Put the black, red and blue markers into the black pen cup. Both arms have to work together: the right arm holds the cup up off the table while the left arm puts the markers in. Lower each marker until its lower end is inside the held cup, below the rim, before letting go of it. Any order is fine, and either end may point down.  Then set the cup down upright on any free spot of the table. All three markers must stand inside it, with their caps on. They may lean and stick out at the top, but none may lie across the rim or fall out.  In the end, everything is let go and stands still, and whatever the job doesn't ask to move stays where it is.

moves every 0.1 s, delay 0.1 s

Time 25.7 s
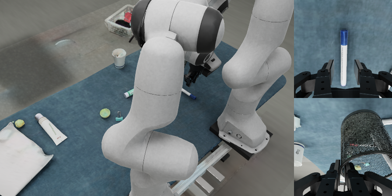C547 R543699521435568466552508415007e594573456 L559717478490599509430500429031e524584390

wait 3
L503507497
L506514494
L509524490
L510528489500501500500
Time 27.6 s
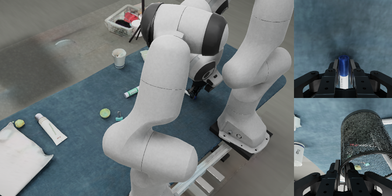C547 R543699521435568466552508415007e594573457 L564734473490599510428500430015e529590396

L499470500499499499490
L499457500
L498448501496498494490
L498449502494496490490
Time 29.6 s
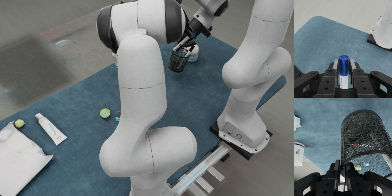C547 R543699521435568466552508415007e594573457 L554663504576562481473503404015e501591400

L499492508496497490490
L499494507496497491490
L501492507494495490490
L499494507495496489490
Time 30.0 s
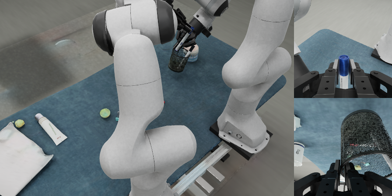C547 R543699521435568466552508415007e594573457 L554661507584551482479499402015e498595404

L497497506496497490490
L500493506496496490490
L500493507495496490490
L498495507496497491490
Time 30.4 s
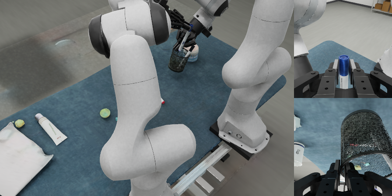C547 R543699521435568466552508415007e594573457 L552661509591538484484495401015e495598406

L499495507497497492490
L500495505499498495490
L500495501
L501496500
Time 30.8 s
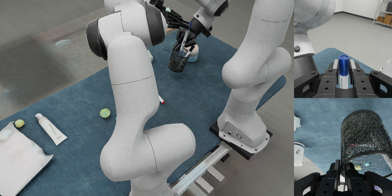C547 R543699521435568466552508415007e594573457 L552661511594532485487493401015e493601408

L501496499
L500497499
L500497499
L500497500
hold
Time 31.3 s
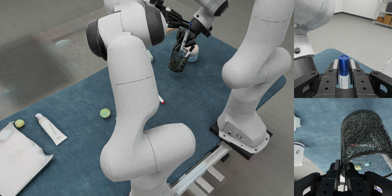C547 R543699521435568466552508415007e594573457 L552660511594531485487494401015e493601408

hold
hold
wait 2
L498508499
L496516498
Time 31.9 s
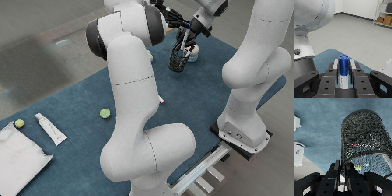C547 R543699521435568466552508415007e594573457 L552660511594531485486494401015e492601408

L493528498
L491533498
L491534498
L491533497
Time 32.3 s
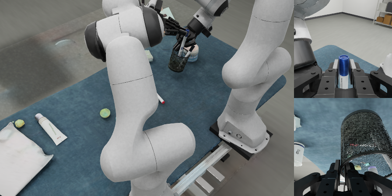C547 R543699521435568466552508415007e594573457 L549672510594530485487494401015e491604410

L492529498
L494525498
L495518499500500502490
L496514499
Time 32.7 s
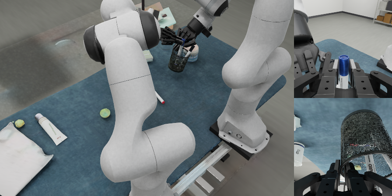C547 R543699521435568466552508415007e594573457 L546682509594531485487493401015e489608412

L498509500
L499507500
L500505500500500500516
L499503501500500500516
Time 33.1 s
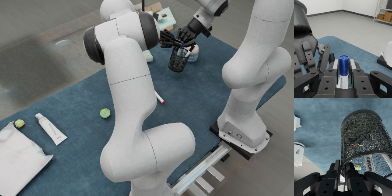C547 R543699521435568466552508415007e594573457 L546684509594531485487493401015e489609412

L499502501500500500516
L499502501500500500509
L495500501
L491498502
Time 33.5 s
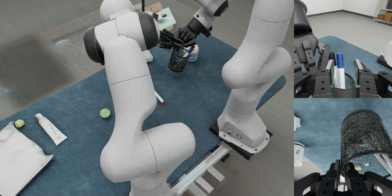C547 R543699521435568466552508415007e594573457 L544684509594531486487494401031e488609412

L480495503
L474493503
L472495496501502503500
L476498487503503505500
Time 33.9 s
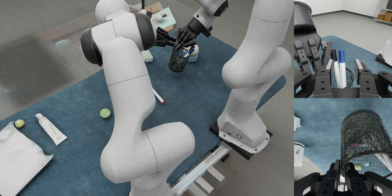C547 R543699521435568466552508415007e594573457 L535682510594532485487494401031e487608411

L483504478506506510500
L486507474508508513500
L490511473509509515500
L493513473510509514500
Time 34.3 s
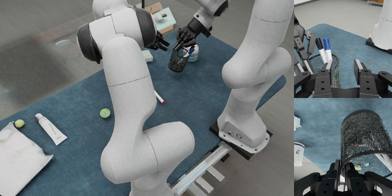C547 R543699521435568466552508415007e594573457 L529684500585549480476502403031e488601406

L495516472510509514500
L495516473509508514500
L496517474509508514500
L496518474510508514500
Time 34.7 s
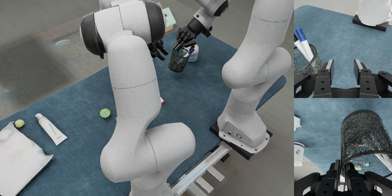C547 R543699521435568466552508415007e594573457 L527690490571567478462509408031e493591398

L497519474510509514500
L498519475510509514500
L498520477509508515500
L498521477510508515500
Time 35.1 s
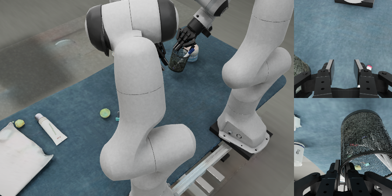C547 R543699521435568466552508415007e594573457 L526697480553582480449513415031e500583390

L498521478510509514500
L498520480510509514500
L498520485509508514500
L498519487510508514500
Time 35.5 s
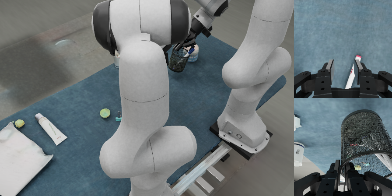C547 R543699521435568466552508415007e594573457 L526706472533593487435512425031e505578383

L498517490510509514500
L498516492510508514500
L499509496506504509500
L498508498506505509500
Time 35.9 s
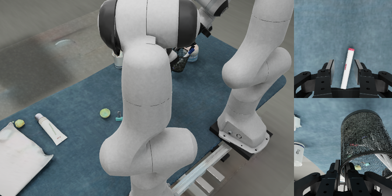C547 R543699521435568466552508415007e594573457 L526712468516599496426509434031e508576380

L495507499506507510500
L498508498506505509500
L500507497505504507500
L496505501507505509500
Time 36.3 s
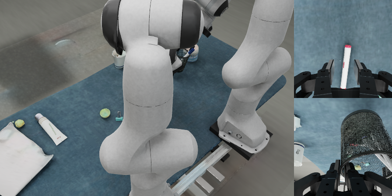C547 R543699521435568466552508415007e594573457 L525715468504600503420505441031e510576379

L497506500507505510500
L500507499506504508500
L498507501504503506500
L497505502503502503500
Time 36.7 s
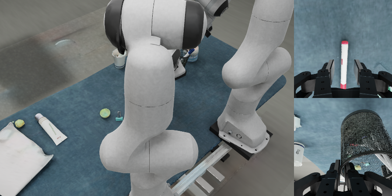C547 R543699521435568466552508415007e594573457 L524717468493599511415500447031e511576379

L500503501
hold
hold
hold
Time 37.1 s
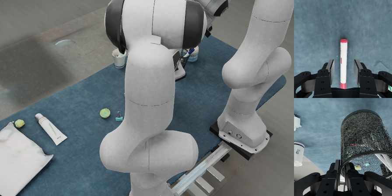C547 R543699521435568466552508415007e594573457 L524718468493599512415500447031e511577381

L501507499
L502514498
L502524497500501500500
L502528497
L502526498
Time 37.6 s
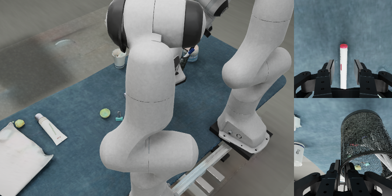C547 R543699521435568466552508415007e594573457 L525726466493599511415500448031e512579385

L503522499500501501500
L501516501
L500512502
L499508503500500500493
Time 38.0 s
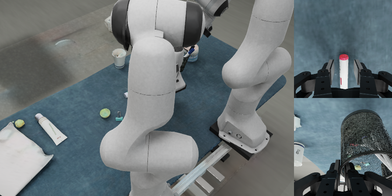C547 R543699521435568466552508415007e594573457 L526733466492599511414499449031e513583391

L499505502500500500493
L500502502500500500471
L500502501500500500476
L500502500500500500479
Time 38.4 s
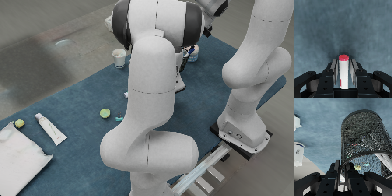C547 R543699521435568466552508415007e594573457 L525734466492599511414499448014e513584392

L500502500500500500486
L500496500500500500486
L500489500500500500486
L501471501500500499490
L502457501499499498490
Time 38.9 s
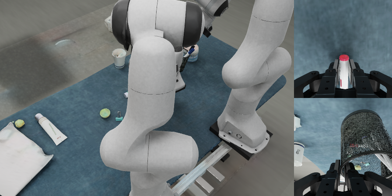C547 R543699521435568466552508415007e594573457 L526729467492599512414499448014e512581388

L503447503497496494490
L505446505495493490490
L507447510494491486490
L508447513493490485490
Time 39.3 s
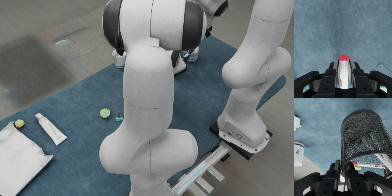C547 R543699521435568466552508415007e594573457 L527707470503600507421507439014e510575376

L512448517493490484490
L513450519493490484490
L513455521493489484490
L513459522493490484490
